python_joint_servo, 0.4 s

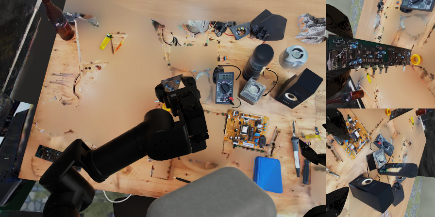R joints 39 -10 -44 -115 -6 16 59, 266 -452 181, 76 28 -59, 35 -94 0, 92. L joints -44 14 -65 -106 -88 -17 -97, 476 -34 279, 67 10 -74, -14 99 0, 60. Camera 154 49 1220, 25 -4 -97, -17 -98 0
right.servo_j([0.681, -0.179, -0.776, -2.006, -0.112, 0.277, 1.021])
right.gripper.move(0.092)
left.servo_j([-0.768, 0.253, -1.136, -1.843, -1.541, -0.297, -1.696])
left.gripper.move(0.060)

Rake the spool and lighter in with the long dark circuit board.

left.servo_j([-0.805, 0.249, -1.116, -1.813, -1.511, -0.316, -1.685])
left.gripper.move(0.018)
